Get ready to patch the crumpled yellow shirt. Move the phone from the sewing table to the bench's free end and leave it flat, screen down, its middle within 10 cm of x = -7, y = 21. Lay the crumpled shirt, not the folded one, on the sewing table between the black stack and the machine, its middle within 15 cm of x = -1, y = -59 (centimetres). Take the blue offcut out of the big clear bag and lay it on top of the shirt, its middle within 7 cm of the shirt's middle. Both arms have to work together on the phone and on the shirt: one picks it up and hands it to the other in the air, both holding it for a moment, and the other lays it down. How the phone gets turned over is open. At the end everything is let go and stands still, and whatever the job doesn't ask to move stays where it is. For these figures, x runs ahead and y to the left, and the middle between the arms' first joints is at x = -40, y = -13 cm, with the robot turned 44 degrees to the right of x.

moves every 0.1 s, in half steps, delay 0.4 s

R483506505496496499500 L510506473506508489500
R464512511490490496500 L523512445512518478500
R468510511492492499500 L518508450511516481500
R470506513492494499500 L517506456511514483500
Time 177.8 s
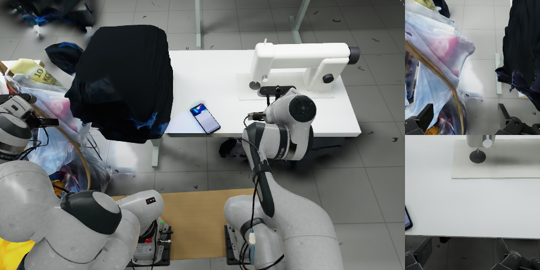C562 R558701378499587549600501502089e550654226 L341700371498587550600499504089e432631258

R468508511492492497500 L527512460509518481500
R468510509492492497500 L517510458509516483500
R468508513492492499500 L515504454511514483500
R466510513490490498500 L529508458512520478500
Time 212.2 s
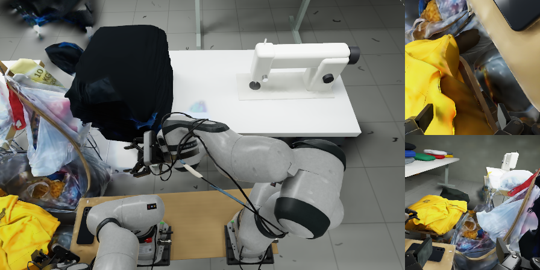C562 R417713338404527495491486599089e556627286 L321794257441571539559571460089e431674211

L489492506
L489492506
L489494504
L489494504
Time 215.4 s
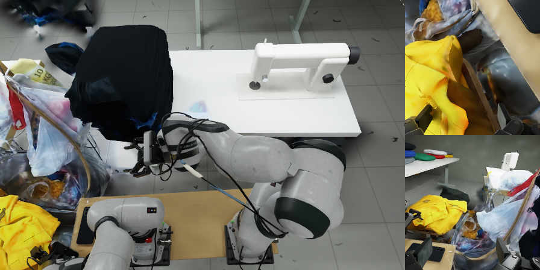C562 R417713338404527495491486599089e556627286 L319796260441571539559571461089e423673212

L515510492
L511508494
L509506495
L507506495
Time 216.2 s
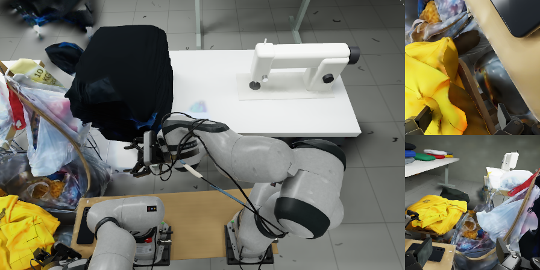C562 R417713338404527495491486599089e556627286 L321796259441570539558571461089e426674211

hold
hold
hold
hold
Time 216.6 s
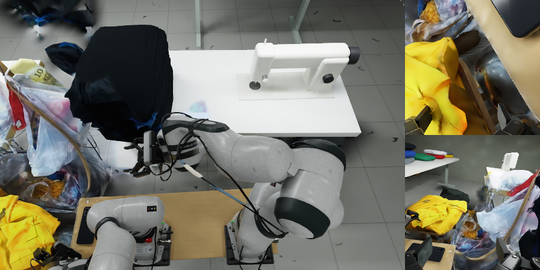C562 R417713338404527495491486599089e556627286 L321796259441570539558571461089e426674211

L492490501505498507500
L481478503512496514500
L471476504515496521500
L471482504515496523500
L471488506509496518500
L468488509506496513500
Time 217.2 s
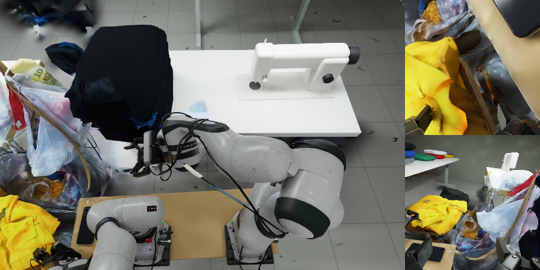C562 R417713338404527495491486599089e556627286 L320795259439568540557573463089e428676210

L475486504503496509500
L481484503503498507500
L494476499503500507495
L501468494503500507495
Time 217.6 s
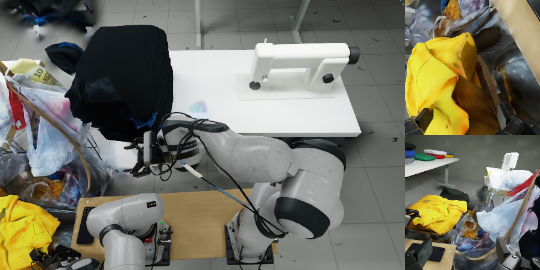C562 R417713338404527495491486599089e556627286 L316793260430556543549583471089e438691205

L507460491503498507488
L509456495503498507492
L507456497503500507485
L505456495505500509492
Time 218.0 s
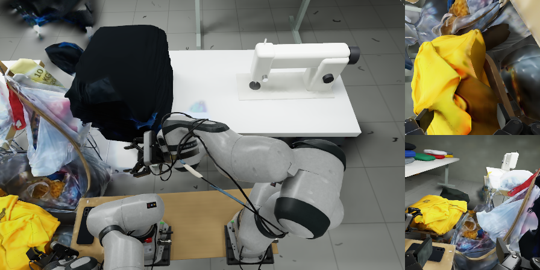C562 R417713338404527495491486599089e556627286 L313791261428553544546585473088e436693205

L505458493506500511486
L505460497506500511493
L496468499503500509484e543530513
L488474502501500506490
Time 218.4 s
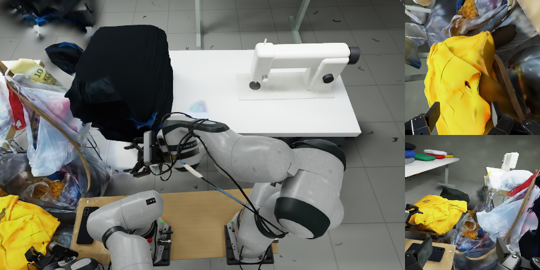C562 R417713338404527495491486599089e556627286 L314784260425550545543587475071e448696206

L481484507499500504488
L481490505
L484496501
L488494502
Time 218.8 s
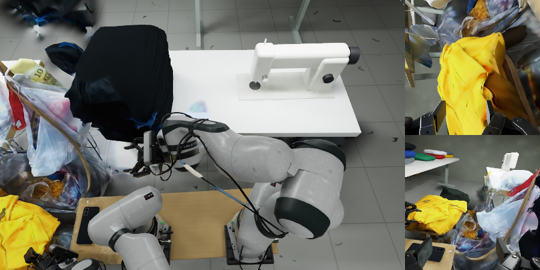C562 R417713338404527495491486599089e556627286 L315778260423544546538590479056e461705209

L492494499
L497494495
L499494494
L499492496
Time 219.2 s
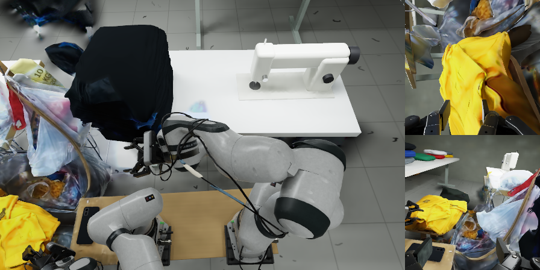C562 R417713338404527495491486599089e556627286 L312778262423543547537590478048e455703207

L498492498
L498492498
L498492498
L500494498
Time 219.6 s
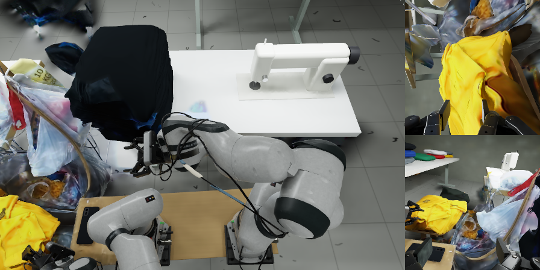C562 R417713338404527495491486599089e556627286 L312778262423543546537590478048e454703207

hold
hold
hold
hold
hold
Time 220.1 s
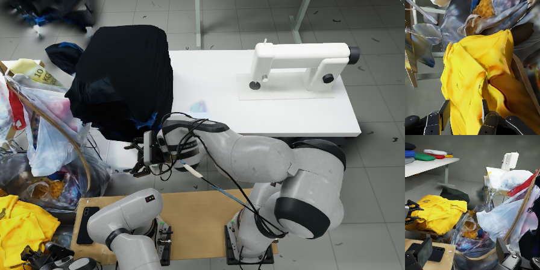C562 R417713338404527495491486599089e556627286 L311777262422543546537590478048e454702207

hold
hold
hold
hold
